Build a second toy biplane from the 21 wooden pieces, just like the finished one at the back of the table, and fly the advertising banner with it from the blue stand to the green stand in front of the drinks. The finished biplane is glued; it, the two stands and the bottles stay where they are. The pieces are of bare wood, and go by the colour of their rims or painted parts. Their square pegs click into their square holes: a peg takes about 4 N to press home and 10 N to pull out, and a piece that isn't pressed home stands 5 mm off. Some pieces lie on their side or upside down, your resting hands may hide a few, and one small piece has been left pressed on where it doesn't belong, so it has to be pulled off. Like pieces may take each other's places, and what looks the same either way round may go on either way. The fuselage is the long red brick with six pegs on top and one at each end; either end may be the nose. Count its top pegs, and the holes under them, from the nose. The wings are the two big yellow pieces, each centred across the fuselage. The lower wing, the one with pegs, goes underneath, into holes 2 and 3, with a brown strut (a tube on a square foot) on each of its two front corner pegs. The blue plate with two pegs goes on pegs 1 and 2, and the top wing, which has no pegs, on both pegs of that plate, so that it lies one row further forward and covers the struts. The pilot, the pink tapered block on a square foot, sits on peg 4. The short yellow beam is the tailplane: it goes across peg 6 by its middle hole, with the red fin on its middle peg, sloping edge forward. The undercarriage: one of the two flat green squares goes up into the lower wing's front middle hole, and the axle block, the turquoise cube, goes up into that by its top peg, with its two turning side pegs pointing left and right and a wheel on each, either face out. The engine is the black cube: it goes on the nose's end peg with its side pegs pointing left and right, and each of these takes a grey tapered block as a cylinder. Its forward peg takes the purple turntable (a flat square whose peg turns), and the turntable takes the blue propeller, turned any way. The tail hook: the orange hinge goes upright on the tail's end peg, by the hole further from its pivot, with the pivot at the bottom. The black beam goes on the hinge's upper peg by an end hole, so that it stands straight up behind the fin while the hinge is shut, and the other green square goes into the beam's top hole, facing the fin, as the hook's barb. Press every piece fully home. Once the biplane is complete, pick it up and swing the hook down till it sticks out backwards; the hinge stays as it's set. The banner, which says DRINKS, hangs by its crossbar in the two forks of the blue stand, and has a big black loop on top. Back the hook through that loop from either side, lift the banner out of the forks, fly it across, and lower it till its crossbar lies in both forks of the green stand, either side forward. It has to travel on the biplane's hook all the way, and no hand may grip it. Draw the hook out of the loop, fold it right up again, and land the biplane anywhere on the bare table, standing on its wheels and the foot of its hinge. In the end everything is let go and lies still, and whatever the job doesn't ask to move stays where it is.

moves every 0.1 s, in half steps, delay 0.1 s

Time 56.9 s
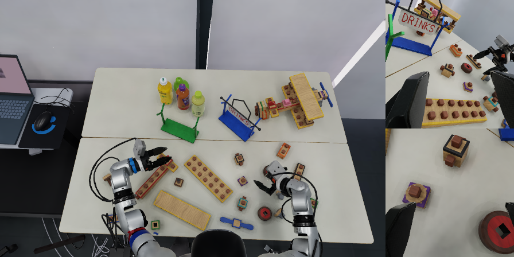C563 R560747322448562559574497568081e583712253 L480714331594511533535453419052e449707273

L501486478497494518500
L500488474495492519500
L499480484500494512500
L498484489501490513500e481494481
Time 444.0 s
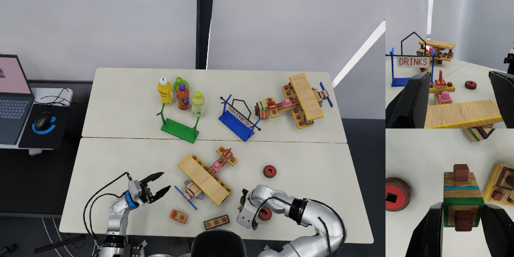C563 R547741289480598498415484550031e587676265 L480708307588486544544492410049e438711239

R461464498478518540490 L516520495507512507500
R461466498476520538490 L516520492509512506500
R458466500478520537490 L515520491508512505500
R456468501478520537490 L517520489508512505500
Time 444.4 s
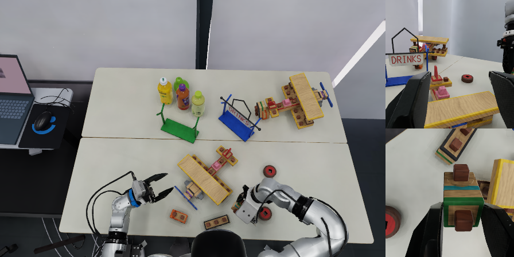C563 R541737288462592489424476560031e587675264 L482711307591488539539497408049e439713242

R453470503478520540490 L516518488507512507500
R451470504478520540490 L517518485507512507500
R450470507478520540490 L516518483507512507500
R449468508479520539490 L518518484508512505500
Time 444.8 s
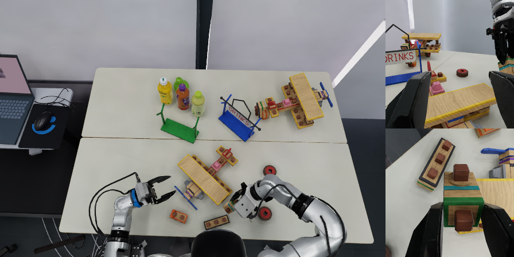C563 R532732287441579482439471573031e587677265 L485715305594490532533503406049e440714243

R448470511479520539490 L517518482508512505500
R446470512479520539490 L518518480508512505500
R446470515479520541490 L520516478509512506500
R446470515479522541490 L520516476509512506500
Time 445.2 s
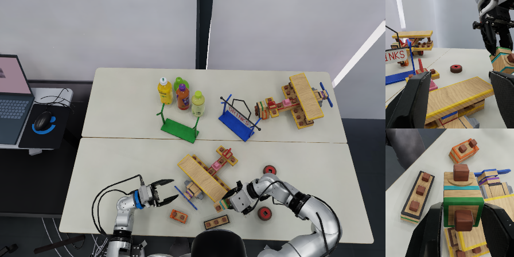C563 R522729287424562480454470583031e586681267 L487718302596492527527508404049e441716243

R447470516480522540490 L522516475507512507500
R448470518479522539490 L523516472506512506500
R465476515488514526490e494528506 L518510480504510502500
R467476516489512523490e493528504 L517508482506510501500
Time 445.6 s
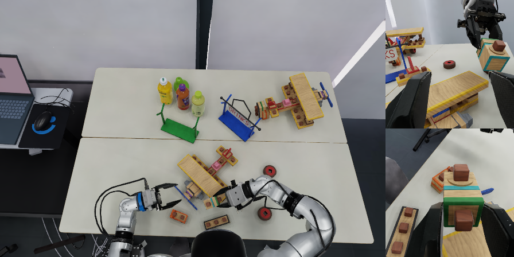C563 R513726288411543483470474592031e585686269 L490720298598496522522513403049e442717242

R468476517490514522490 L517506482504510502500
R467476516490514525490 L519506481505510504500
R480480513493510519490 L514502484504508502500
R481482512495506515490 L514504489503506501500
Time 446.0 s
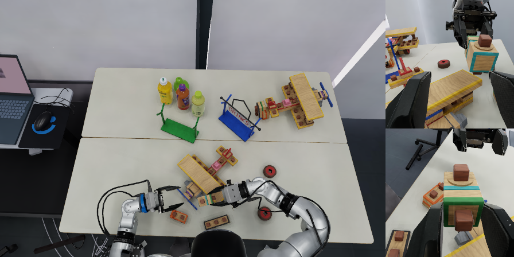C563 R508724289407534486478477595031e584690270 L492721296598497518518515403049e442717242

R481480512497506514490 L517502489
R480482510495506515490 L520502490503504501500e496496500
R480482510495508515490 L520502487503506501500e496494500
R480482510495506515490 L520502490
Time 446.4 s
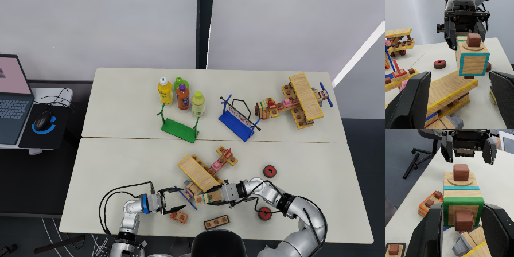C563 R505724290405528488482479596031e583692270 L494722294599498516516517403049e442717242

R483482511496506512490 L516500492
R489484509498504508490 L511498495
R495484508499504506490 L507498496
R497486507 L505498497
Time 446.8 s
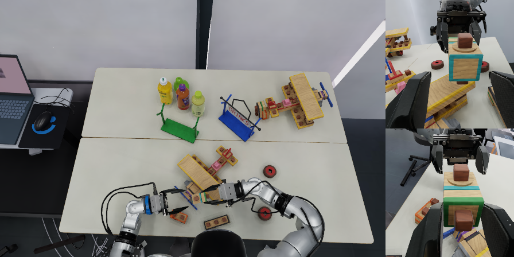C563 R502723291403523490485481597031e582694271 L496722293599498514514518403049e442717242

R498486504 L505500497
R498486504 L503500498
R498486504
R498488504
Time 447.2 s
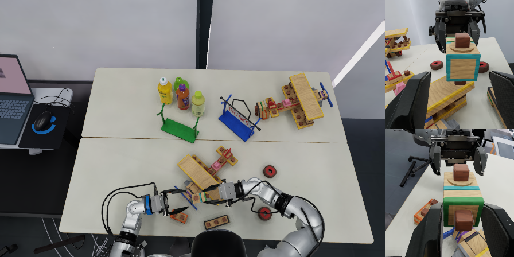C563 R502722291403522490486481597031e582694271 L496722293599498514514518403049e442717242

R499492503
R498496501
hold
hold
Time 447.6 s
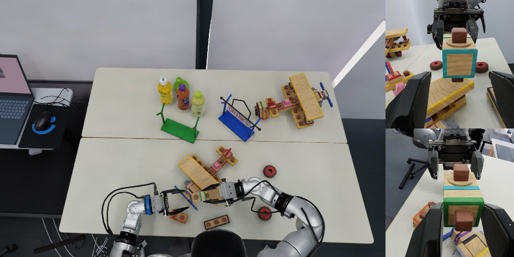C563 R502721292403521491487481597031e582693271 L497722293599498514514518403049e442717242

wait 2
L517498504
L529498505
L535500507502502499500
L523502502
L518504503
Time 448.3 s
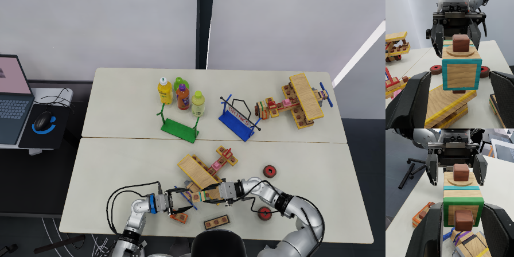C563 R501721292403521491487481597031e582693271 L501721294599496513513518403049e443718243

L517504501
L518502503497500499500
L518502503
L518502503
